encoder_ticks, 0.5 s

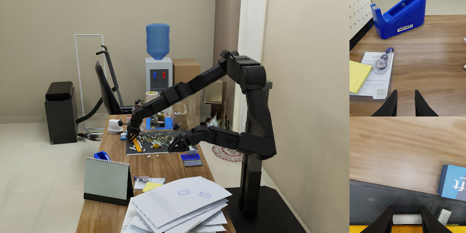R joints -60 0 65 -23 -59 -11 52, 655 -71 22, 34 7 -94, 21 -98 1, 32. L joints -2 -34 -6 110 32 14 -42, 434 326 135, 86 -3 -50, -3 -100 1, 20. Camera 533 1733 824, -8 -94 -34, -100 9 0
1361,2044,2786,1783,1378,1924,2636,32,2027,1662,1975,3305,2409,2208,1570,20

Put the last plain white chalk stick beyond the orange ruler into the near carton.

1343,2079,2787,1675,1382,1865,2692,22,2027,1662,1975,3305,2409,2208,1570,20
